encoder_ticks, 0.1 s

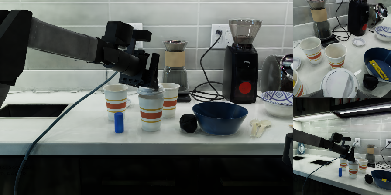R joints 1 115 98 -4 0 0, 594 11 148, 93 2 -37, 2 -100 0, 67. Camera -123 -501 374, 78 56 -28, 58 -81 0
2061,3357,3161,1997,2049,2045,67

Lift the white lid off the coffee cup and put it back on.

2061,3361,3141,2025,2050,2044,63
